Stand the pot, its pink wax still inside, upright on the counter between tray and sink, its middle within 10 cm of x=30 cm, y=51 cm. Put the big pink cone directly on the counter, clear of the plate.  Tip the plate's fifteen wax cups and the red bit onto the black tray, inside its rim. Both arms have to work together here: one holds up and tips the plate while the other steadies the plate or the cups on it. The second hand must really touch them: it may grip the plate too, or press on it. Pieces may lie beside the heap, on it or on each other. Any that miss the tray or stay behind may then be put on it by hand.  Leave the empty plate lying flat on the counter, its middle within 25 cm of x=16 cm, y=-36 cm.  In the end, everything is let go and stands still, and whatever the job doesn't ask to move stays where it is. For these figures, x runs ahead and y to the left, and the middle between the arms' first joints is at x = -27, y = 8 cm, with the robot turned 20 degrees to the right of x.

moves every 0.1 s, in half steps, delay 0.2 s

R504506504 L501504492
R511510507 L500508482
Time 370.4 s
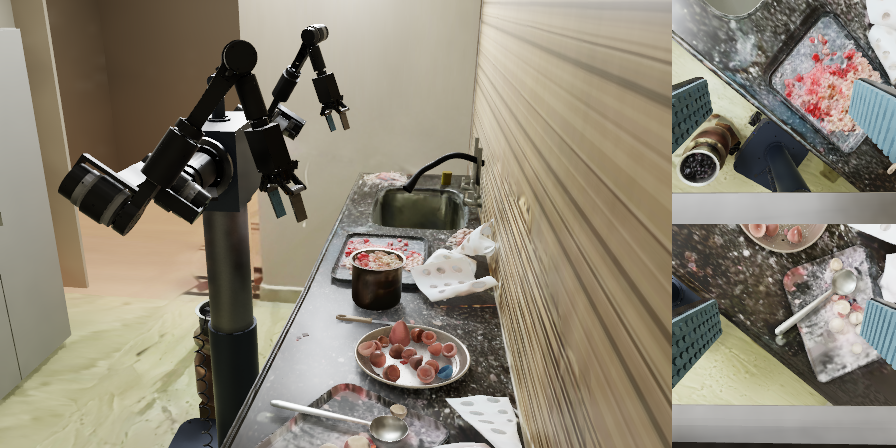C520 R477616555529596496553481417086 L503616801532595495552478417085

R519520514500500502500 L505516465500504502500
R528528517500500504500 L507522451498506502500
R537540525503498506500 L509532433498506504492
R543550530503498506500 L510540421496506504492
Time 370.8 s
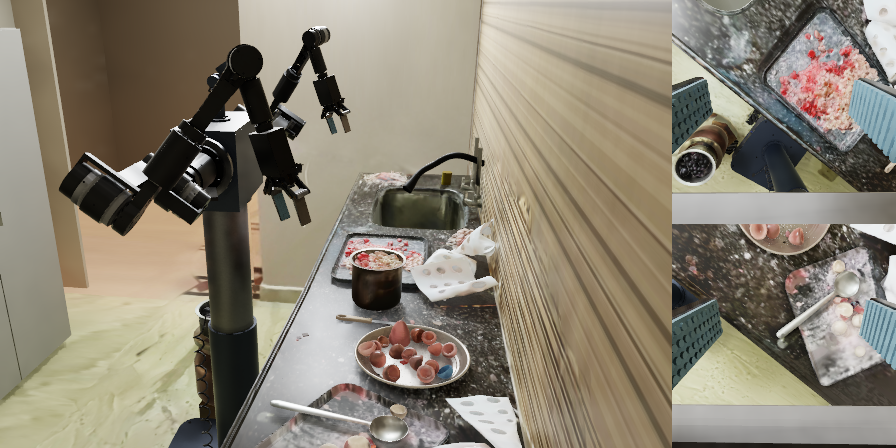C520 R480619557528596497553482417086 L504619795531595493551477417085

R552560535503500508500 L513548404496508504488
R558568540503500510500 L514552394496510504495
R563572544503498510500 L516552392496510504492
R565574546503498510500 L516554392496510504494
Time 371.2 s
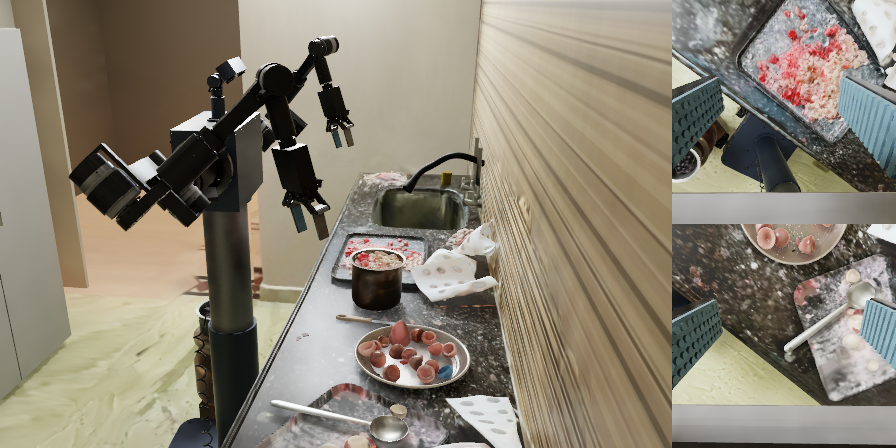C520 R491631564522597500553488416086 L508629775528595488548475416071

R565576546505498510495 L515556388496510504490
R565578546505498510495 L513556388496510504495
R565578548503498510495 L513556390497510506491
R565576548503498510500 L516554392497510506495
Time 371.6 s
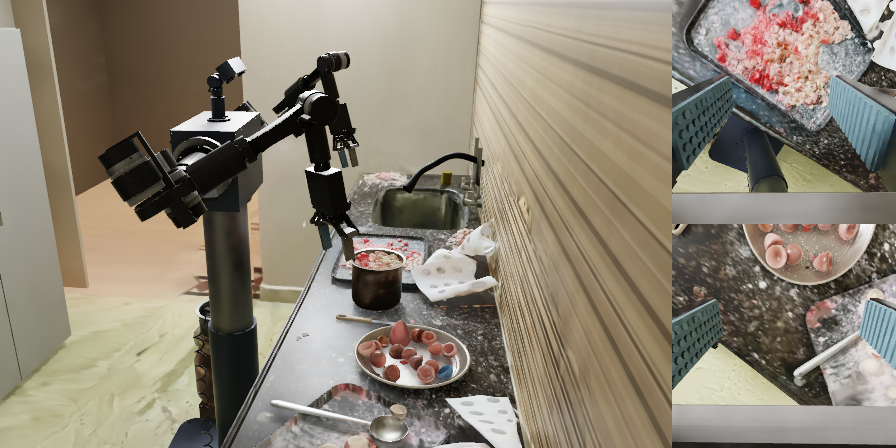C520 R505647573516599504554495416081 L512640751524595483544473414059

R565578548505498510500 L515556388496510504490
R563578548505498510500 L513554390496510504494
R565578550505498510500 L513556388496510504491
R563576552505498510500 L511556388496510504495
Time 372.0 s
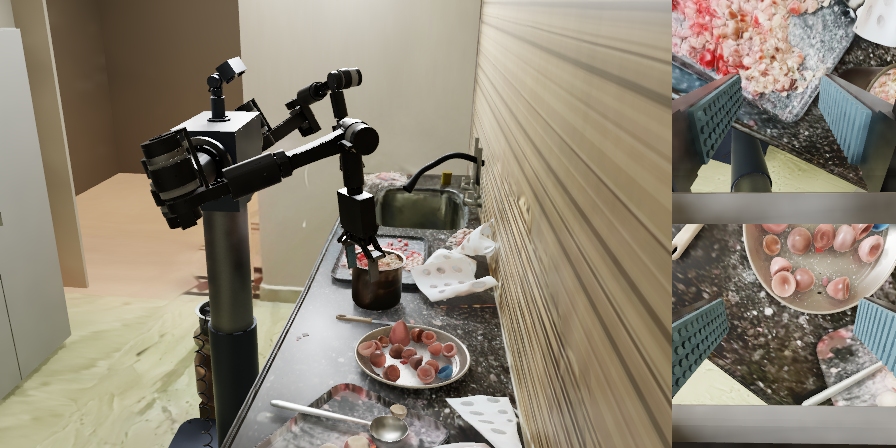C520 R519662582509599508554502416080 L516652728519596478540472413047

R561576550505498510500 L511556388496510504491
R561572546505498510500 L511554390496510504494
R552562541503498508500 L508548401496510504491
R544554540503498506500 L507544411496508504495
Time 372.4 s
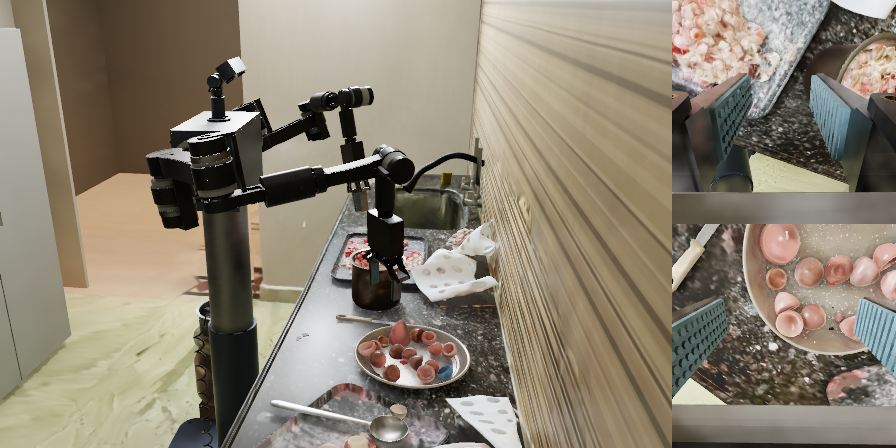C520 R533678590502599512554509416080 L520663704515595473536469412036

R535544533503498506500 L505536427498506504494
R527536528 L502528441498506502500
R518526522500498502500 L500520458
R512516517 L499514474
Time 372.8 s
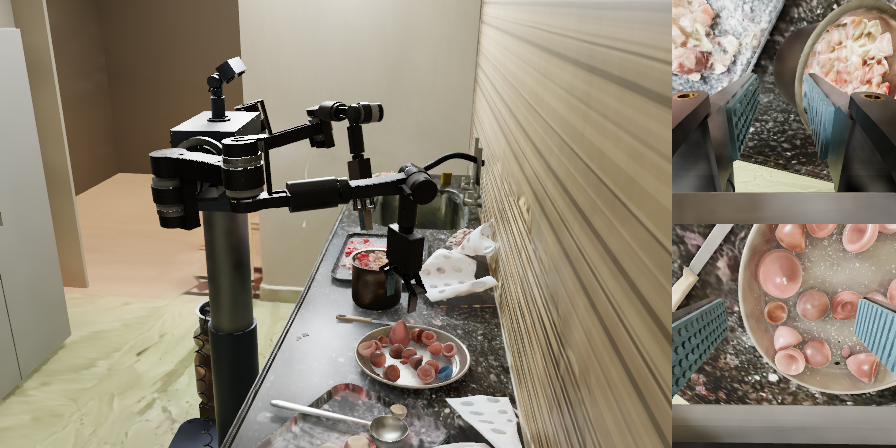C520 R541687596498599513554513416080 L523671689512595470533468411029

R507508511 L497506488
R503504508 L496502496
R501502506 L496500498
R501502506 L496500498
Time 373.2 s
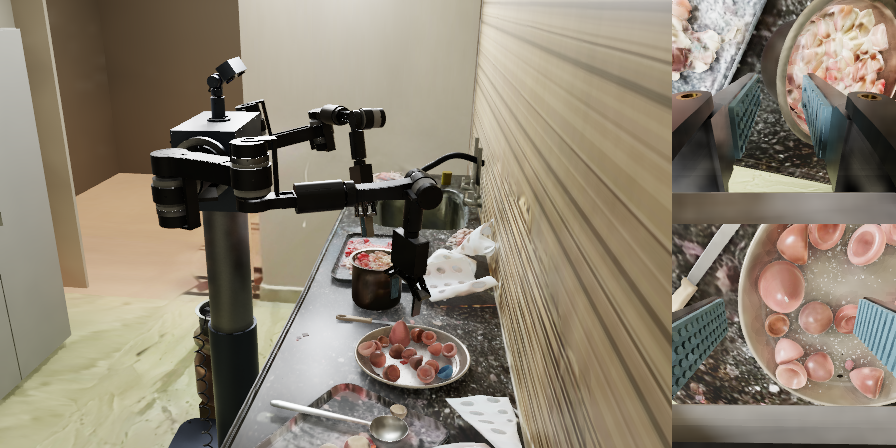C520 R543689597497599514554513417080 L523673686511595470533468411028

R501502506 L496500498
L496500498
hold
hold
hold
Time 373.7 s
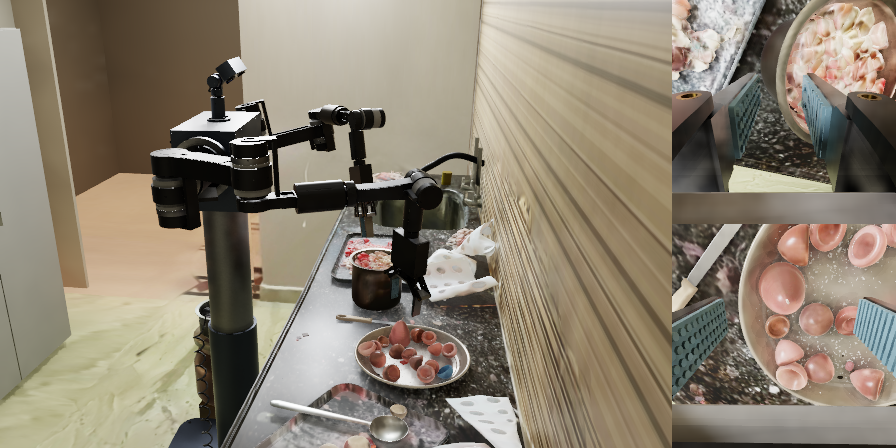C520 R543689598497599513554513417080 L523673685511595470532468411028

hold
R500506502502498500500 L500506498
R498512504502494500500 L500512498
R499526506502492500500 L499524494
R499536508502492500500 L499534490
R497548510500492500500 L501542486
R497554510500494500500 L502548484
